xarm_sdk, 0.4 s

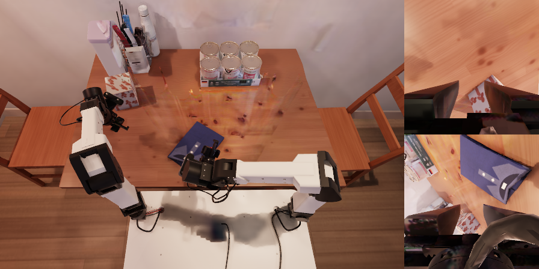R 165 51 192, 72 19 -67, -68 37 -63, 35. L 331 433 140, 37 15 -92, 37 88 29, 36. Camera -169 39 958, 48 2 -88, 2 -100 -2
right.set_servo_cartesian([164.7, 51.2, 191.5, -136.6, 22.9, -97.9])
right.set_gripper_position(342)
left.set_servo_cartesian([330.6, 432.7, 139.8, 162.4, 15.7, 152.1])
left.set_gripper_position(348)

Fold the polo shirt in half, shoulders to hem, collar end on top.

right.set_servo_cartesian([177.4, 7.4, 192.2, -147.8, 29.1, -107.5])
right.set_gripper_position(354)
left.set_servo_cartesian([330.6, 432.8, 139.7, 162.4, 15.6, 152.0])
left.set_gripper_position(360)
